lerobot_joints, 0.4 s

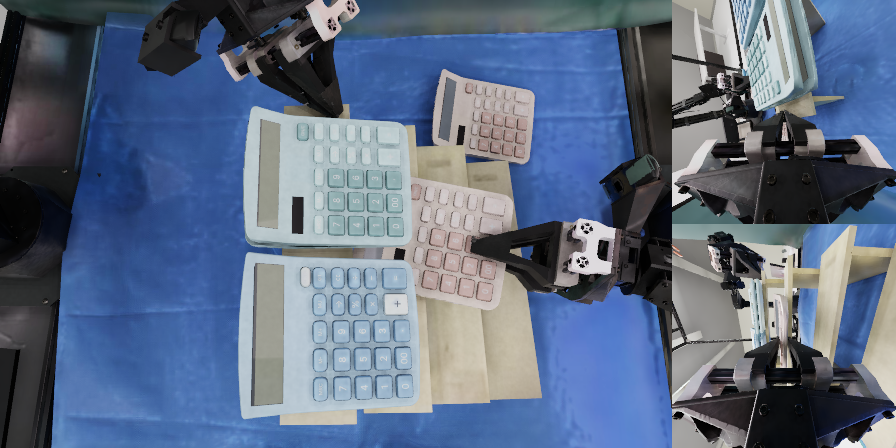R joints 33 -13 68 56 -61 61, -48 -132 194, 23 97 -9, -1 -9 -100, 12. L joints 33 5 7 -53 75 160, 89 31 248, -57 -52 -64, 16 70 -70, 0. Camera -142 5 680, 24 4 -97, 1 -100 -4
{"right_j1.pos": 32.9, "right_j2.pos": -12.7, "right_j3.pos": 67.9, "right_j4.pos": 56.3, "right_j5.pos": -61.0, "right_j6.pos": 61.3, "right_grip.pos": 17, "left_j1.pos": 33.0, "left_j2.pos": 5.3, "left_j3.pos": 6.8, "left_j4.pos": -52.9, "left_j5.pos": 74.7, "left_j6.pos": 160.1, "left_grip.pos": 0}

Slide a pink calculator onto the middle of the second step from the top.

{"right_j1.pos": 33.1, "right_j2.pos": -8.2, "right_j3.pos": 60.9, "right_j4.pos": 66.0, "right_j5.pos": -60.5, "right_j6.pos": 55.5, "right_grip.pos": 0, "left_j1.pos": 32.8, "left_j2.pos": 5.8, "left_j3.pos": 7.0, "left_j4.pos": -52.4, "left_j5.pos": 75.3, "left_j6.pos": 159.9, "left_grip.pos": 0}
